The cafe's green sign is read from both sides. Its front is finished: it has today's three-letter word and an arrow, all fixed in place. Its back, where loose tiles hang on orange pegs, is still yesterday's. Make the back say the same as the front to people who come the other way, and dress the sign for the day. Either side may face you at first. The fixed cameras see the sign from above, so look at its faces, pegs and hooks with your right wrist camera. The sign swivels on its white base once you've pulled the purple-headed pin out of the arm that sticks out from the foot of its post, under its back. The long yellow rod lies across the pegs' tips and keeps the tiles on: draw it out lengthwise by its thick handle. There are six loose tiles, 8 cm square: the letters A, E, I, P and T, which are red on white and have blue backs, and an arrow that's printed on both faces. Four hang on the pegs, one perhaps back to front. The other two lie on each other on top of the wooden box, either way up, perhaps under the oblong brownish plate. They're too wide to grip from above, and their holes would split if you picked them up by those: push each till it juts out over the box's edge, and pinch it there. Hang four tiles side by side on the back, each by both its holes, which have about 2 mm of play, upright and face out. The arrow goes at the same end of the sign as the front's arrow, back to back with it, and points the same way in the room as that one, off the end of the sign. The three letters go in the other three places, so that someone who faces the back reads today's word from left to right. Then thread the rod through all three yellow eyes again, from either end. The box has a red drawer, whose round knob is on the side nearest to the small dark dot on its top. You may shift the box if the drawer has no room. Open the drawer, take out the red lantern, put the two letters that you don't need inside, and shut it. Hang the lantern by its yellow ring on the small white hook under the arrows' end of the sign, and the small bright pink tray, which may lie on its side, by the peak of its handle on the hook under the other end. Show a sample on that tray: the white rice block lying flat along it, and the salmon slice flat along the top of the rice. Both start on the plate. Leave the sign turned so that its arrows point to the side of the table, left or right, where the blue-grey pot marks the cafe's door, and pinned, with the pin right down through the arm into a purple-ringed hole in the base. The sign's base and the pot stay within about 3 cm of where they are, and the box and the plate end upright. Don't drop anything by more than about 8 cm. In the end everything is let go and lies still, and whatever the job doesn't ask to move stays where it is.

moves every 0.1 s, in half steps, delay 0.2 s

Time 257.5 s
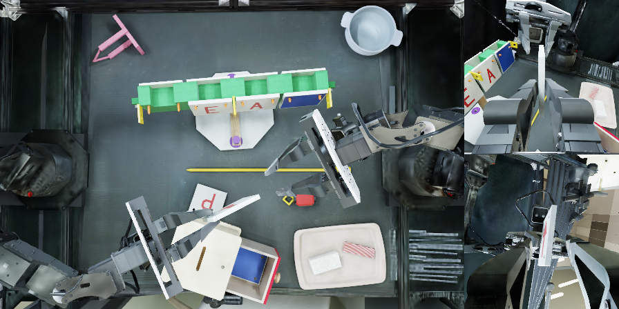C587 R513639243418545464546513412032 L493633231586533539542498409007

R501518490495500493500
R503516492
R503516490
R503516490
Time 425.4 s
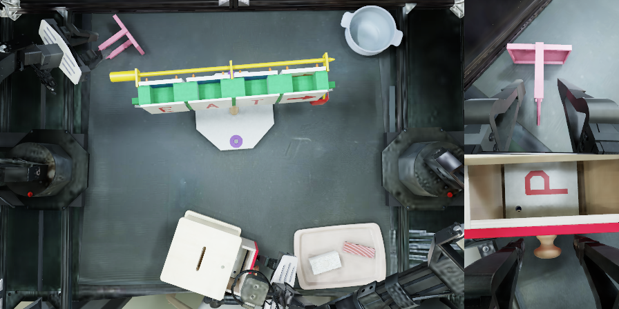C587 R507707190446582519532499595046 L421700325554576537560497420039

R469498511 L514524501
R475498509 L512522501494500499500
R477498510 L512522499494500499500
R483498506 L510520499
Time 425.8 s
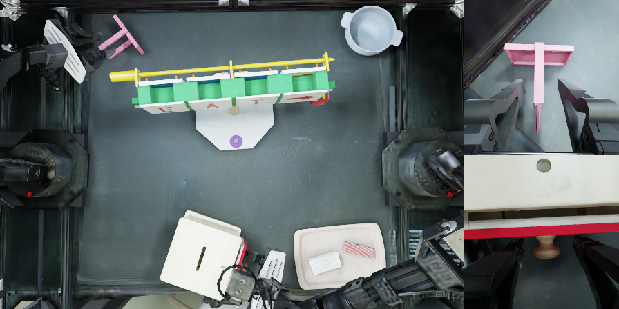C587 R502707192447582519532499595046 L422702326554576537560497420039

R485498507 L508516497
R485498507 L506514497
R483498506 L507514495
R483496506 L507514495
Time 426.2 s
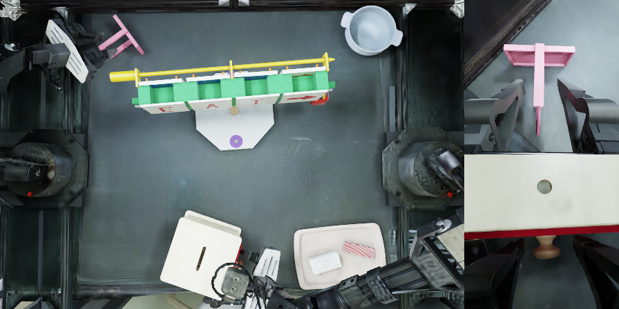C587 R499707193447582519532499595046 L423703327554576537560497420039

R489498505 L507514495
R494498503 L507514495
R496498502 L507514495
R496498504 L504510496
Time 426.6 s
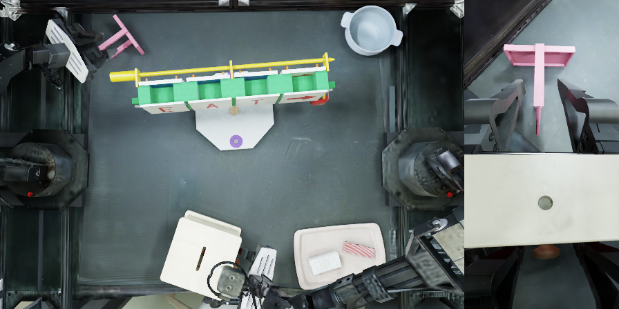C587 R497707193447582519532499595046 L423703327554576537560497420039

R496498502 L502508498
R498498502
hold
hold
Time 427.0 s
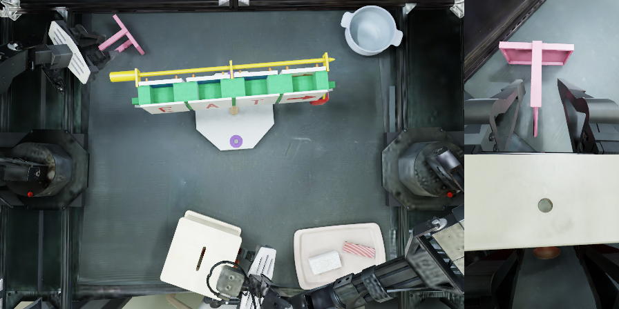C587 R497707194447582519533499595046 L424705326554576536560495420039

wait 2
R496498504 L500498500502500500495
R492498503 L500494502502500500495
R492498503 L500490504504500500491
R494498501 L497488506506500501493
R496498502 L500488504506500499468
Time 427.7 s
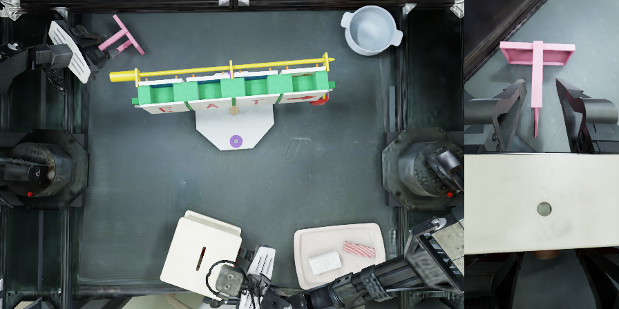C587 R496707194447583519533500594046 L424705326554576536560495420034

R496498502 L500490502504502498471
R496496502 L500494500502500500485
R496498504 L498494500502500500490
R496498504 L498494502502500500490
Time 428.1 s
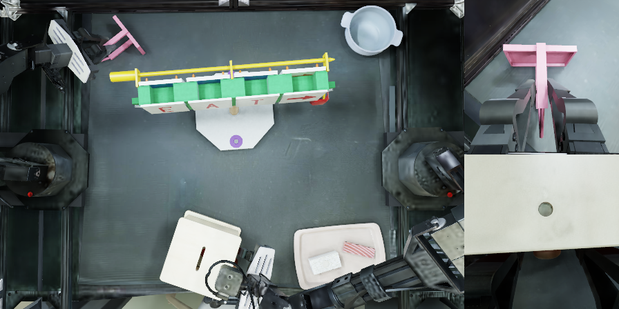C587 R496707194447583519533500594046 L424704327554576537560497420012

R496498504 L498494500502500500490
R496498504 L498494500
R496498504 L500494500
L500494500
L498494500
L500494500
L498494500
L500494500
L498494500
L500494500
L498494500
L500494500
L498494500
L500494500
L500494500
L500494500
L500494500
L500494500
L500494500
L498496498
hold
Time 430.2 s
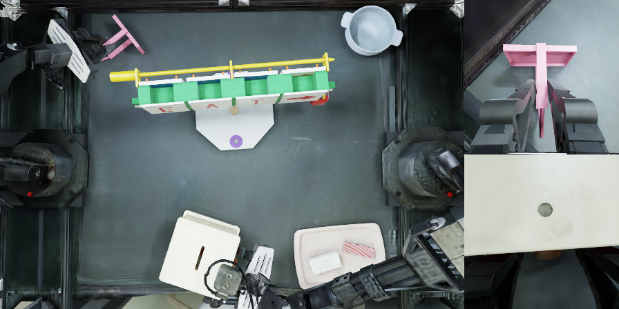C587 R495707194447582519533500594046 L423704327553576537560497420011

hold
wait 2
R527488491 L500478498
R552472483 L500454498
R581466476502494498500 L501446494505514507490
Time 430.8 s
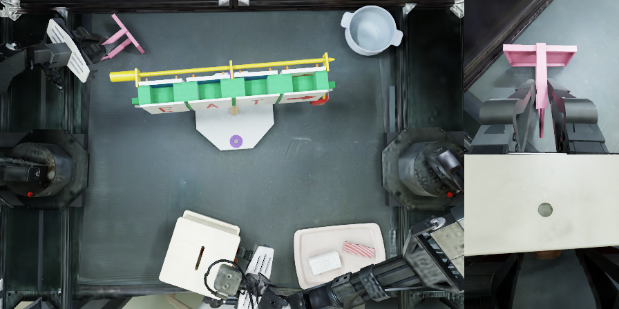C587 R495706194447582519533500594046 L423703327553576538560498420011

R600468468502486496500 L501446488511526513490
R615476474505478494505 L502458476514542522490
R622484484505472492505 L503466466515552528490
R626488491505468492506 L502472460515560532490
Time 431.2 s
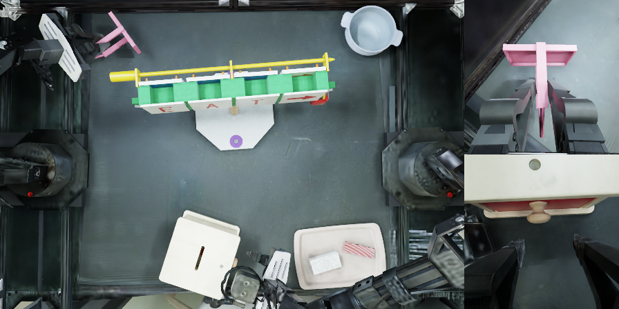C587 R506701192447582519530498595047 L423695325554577535553502415011

R627490493505466492500 L501472456515562532490
R629494493503464492506 L497470453513562533490
R629496495503462492505 L495470451511562533490
R629500499501462494500 L492466445506564535490
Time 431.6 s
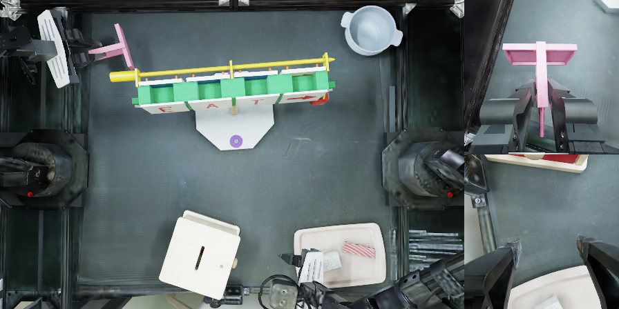C587 R525697191446584511512495599054 L423690316549584522519515403011

R631504501499460494500 L490464443504564535490
R628504503494458495500 L488456440502564534490
R628506505492458495500 L486452438498562534490
R596536506496470496500 L487444434495562534490
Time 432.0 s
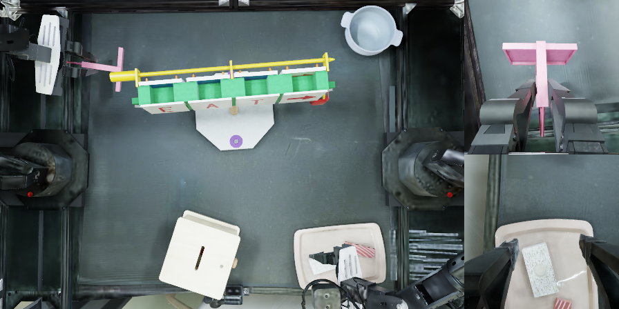C587 R544695191447584497489496599058 L422684305538592508478517404011

R562566504501482494500 L487440428492562535490
R534558505503492494500 L494432423489564533490
R523540506506494497500 L498426417487564531490
R519526506506496497500 L515424411483562528490
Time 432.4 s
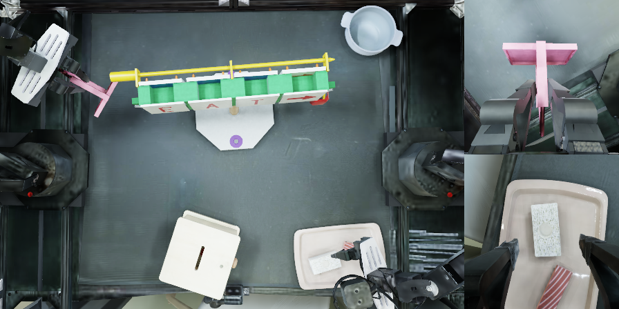C587 R557698191448584485475501597058 L419675292518598492442505419011

R519522506506496497500 L530424409481560526490
R519520506505498494500 L554438409482554522490
R519520508505498494500 L570454411484546520490
R519520508505498494500 L589472415490540517490
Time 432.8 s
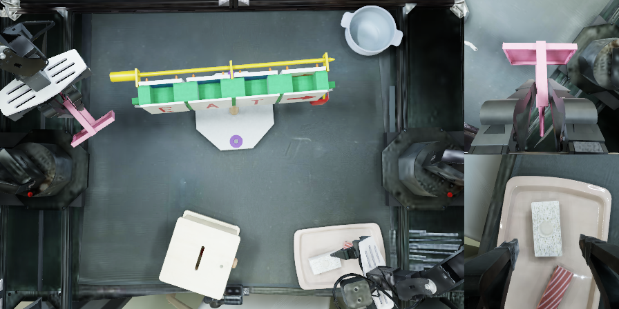C587 R557699191448584485474501596058 L421663277499598480419488443011

R517520508504498496500 L599486416494536516490
R517520508506498497500 L609500421503534512490
R517520508506498497500 L614510425511534511490
R517520506505498494500 L619524436519534506490
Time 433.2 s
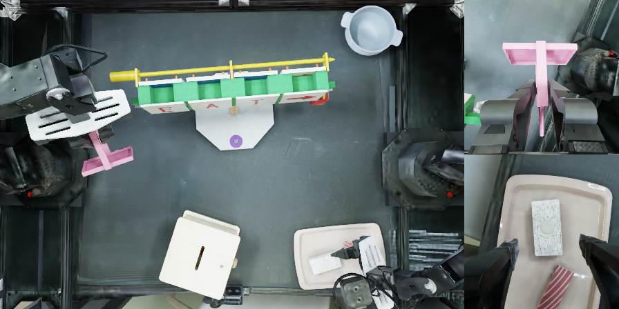C587 R557700191448584485474501596058 L437657260481595477409474469011

R517520508505498494500 L624532444526532503490
R517518506504498496500 L627540459532532497490
R517520508506498497500 L630546465535532494490
R517518506504498496500 L631550475537532488490
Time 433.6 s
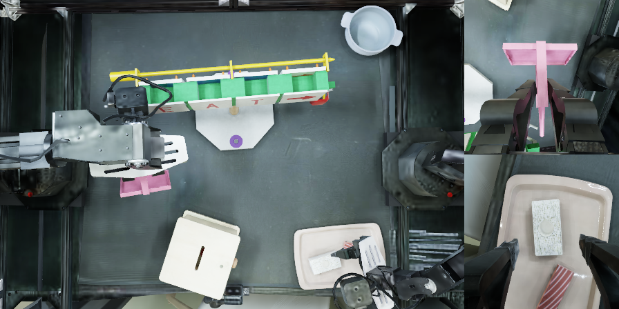C587 R557700191448584485473501596058 L454660249474596489405473483011

R517520506505498494500 L633550480540532484490
R517520506505498494500 L634550486542534482490
R517520508507498495500 L634548488542534480490
R517518508506498497500 L636546488542536478490
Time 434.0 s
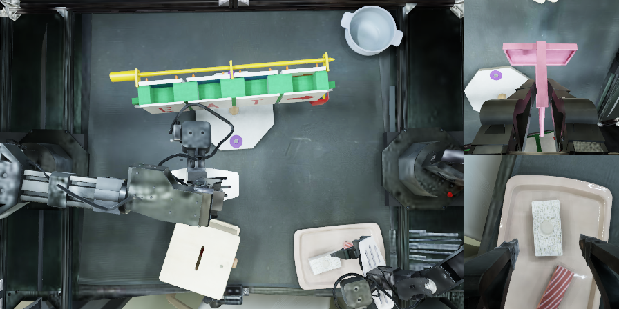C587 R557700191448584484473502596058 L479671243481596519402481498011

R515518508504498496500 L638540490545538476490
R517518506504498496500 L638536486547542475490
R517518506504498496500 L637534482549542475490
R517518508504498496500 L631530475549542475490
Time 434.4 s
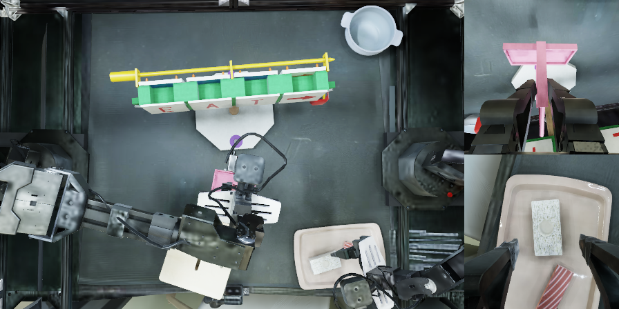C587 R557700191448584485473501596058 L499680241496591541401489513011

R517520508507498495500 L621526472549542477490
R517520508505498494500 L586526483534530483490
R517518508504498496500 L553528493519518488490
R516518506 L529530507509508493490
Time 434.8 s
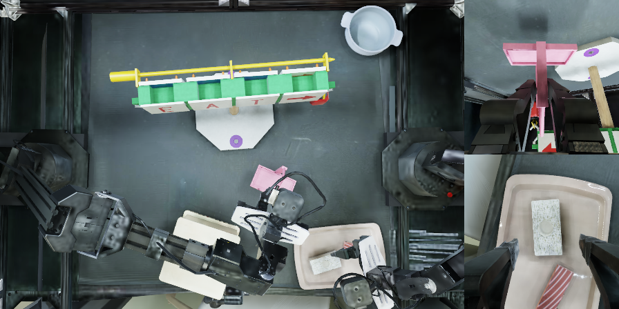C587 R557700191448584485473501596058 L522690237521574564407495537011

R515518508504498496500 L519534512505504494490
R517518508507498495500 L509522513
R517518508507500495500 L505504511
R515518508504500496500 L505492513
